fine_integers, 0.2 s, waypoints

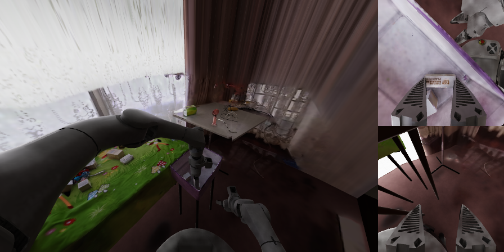R 431 -226 -257, 50 1 -87, 0 -100 -1, 119. L 476 -12 -86, 0 0 -100, -100 -7 0, 88. Base. Camera 40 25 598, 87 1 -50, 0 -100 -1
43094,-22649,-25678,-30285,72,-8091,11915,47553,-1200,-8633,23004,-21375,40,8780,0,0,0

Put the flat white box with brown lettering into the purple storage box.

43106,-22655,-25662,-30284,72,-8100,11915,47670,-1156,-8641,22998,-21357,-17,10764,-5,-4,-1
